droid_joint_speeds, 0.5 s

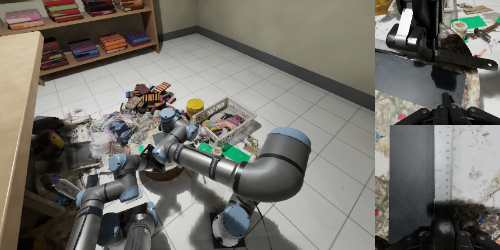R joints -39 -90 -112 -68 90 28, 394 5 37, 0 0 -100, 39 -92 0, 26. L joints -74 -50 -152 -51 53 63, 322 62 27, 39 -51 -77, -80 -60 0, 0. Camera -118 -65 846, 66 -3 -75, -5 -100 0

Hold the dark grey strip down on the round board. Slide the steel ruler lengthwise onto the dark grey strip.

[0.04, -0.10, 0.10, 0.00, 0.00, 0.14, 1.00, 0.01, 0.01, -0.01, -0.01, 0.00, 0.01, 1.00]
